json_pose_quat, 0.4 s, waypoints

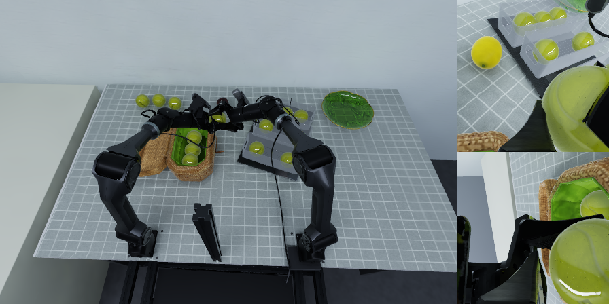R 417 48 208, 14 85 -51, -10 -50 -86, 78. L 418 45 198, 38 -77 -52, -77 -57 28, 61. Camera -166 -21 934, 52 2 -86, 3 -100 -1
{"right": {"position": [0.417, 0.048, 0.208], "rotation": [0.493, -0.866, 0.078, -0.038], "gripper": 0.078}, "left": {"position": [0.418, 0.045, 0.198], "rotation": [0.323, 0.806, -0.333, 0.368], "gripper": 0.061}}

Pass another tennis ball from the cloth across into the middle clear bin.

{"right": {"position": [0.420, 0.048, 0.205], "rotation": [0.492, -0.865, 0.091, -0.042], "gripper": 0.030}, "left": {"position": [0.418, 0.045, 0.199], "rotation": [0.326, 0.804, -0.335, 0.367], "gripper": 0.030}}
